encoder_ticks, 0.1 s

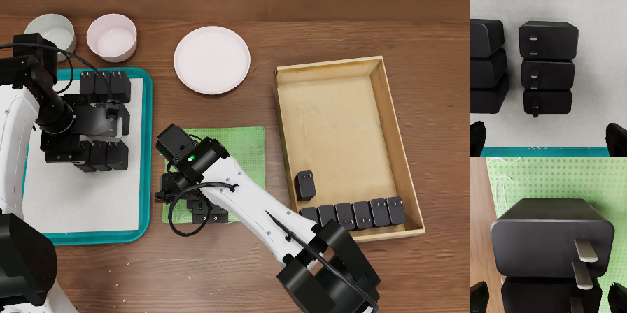R joints 46 126 100 -65 0 -46, 302 46 61, -1 -1 -100, 100 3 -1, 82. L joints 8 119 107 -79 -1 96, 397 303 142, -1 1 -100, -100 -5 1, 82. Camera 149 2 877, 28 0 -96, 1 -100 1
2567,3485,3186,1312,2044,1522,82,2137,3404,3262,1152,2042,3136,82

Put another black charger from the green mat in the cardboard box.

2567,3485,3186,1313,2044,1522,83,2137,3404,3262,1152,2042,3136,83
